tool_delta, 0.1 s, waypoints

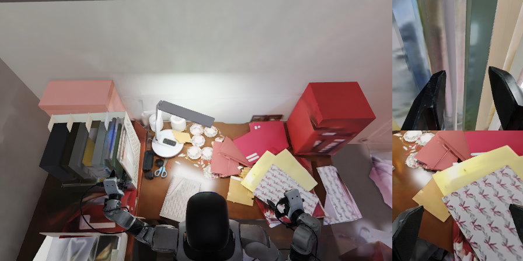R 305 907 254, -32 57 76, 93 4 37, 82. L -356 915 372, -5 5 100, 100 1 5, 38. Camera 1084, -2 85 53, 100 2 0

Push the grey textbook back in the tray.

R500500500 L500500501499500500501
